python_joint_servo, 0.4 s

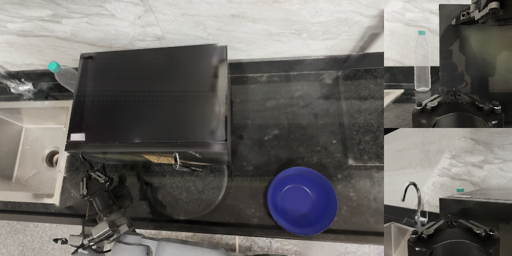R joints 8 76 -53 100 69 -5 49, 585 244 211, 81 59 0, 59 -81 -1, 0. L joints 67 -60 -19 -118 -30 12 -21, 581 247 81, 100 -2 0, -2 -100 0, 0. Camera 476 -193 885, 27 18 -95, 5 -98 -17
right.servo_j([0.132, 1.330, -0.926, 1.749, 1.205, -0.095, 0.860])
right.gripper.move(0.000)
left.servo_j([1.169, -1.039, -0.339, -2.058, -0.524, 0.215, -0.374])
left.gripper.move(0.000)

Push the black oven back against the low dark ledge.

right.servo_j([0.133, 1.330, -0.926, 1.751, 1.207, -0.095, 0.856])
left.servo_j([1.173, -1.037, -0.337, -2.064, -0.524, 0.216, -0.382])
